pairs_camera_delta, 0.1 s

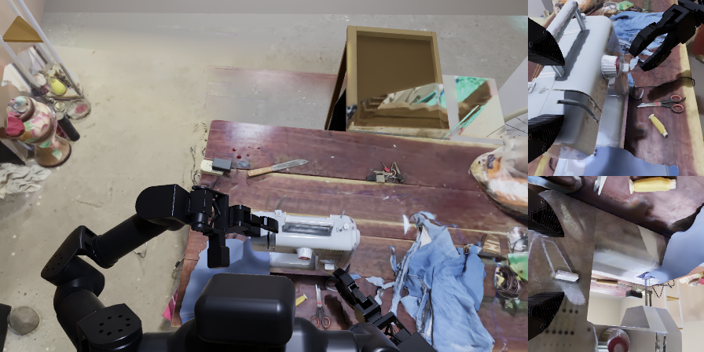R 223 307 1153, -47 -52 72, -21 -72 -66, 62. L 7 150 1065, 63 30 71, -77 24 58, 57. Camera 1315, 0 -45 -89

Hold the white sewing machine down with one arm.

R: position x=-4 y=-1 z=+3 rotation rx=+0.0 ry=-0.2 rz=-0.1 grip=+2 | L: position x=-1 y=-1 z=+3 rotation rx=+0.2 ry=+0.0 rz=-0.1 grip=+1
